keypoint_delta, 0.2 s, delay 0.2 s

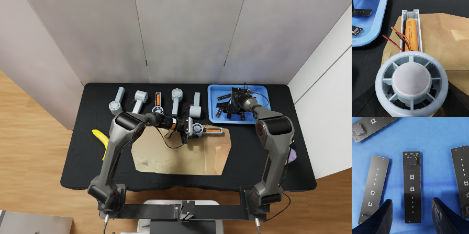R 285 976 540, 4 97 24, 99 0 -17, 39. L 102 983 431, 84 54 -1, -2 1 -100, 59. Camera 1013, 0 89 46, 100 0 0

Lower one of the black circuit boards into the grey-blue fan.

R501516503505499503496499504 L501502499498501538498502455
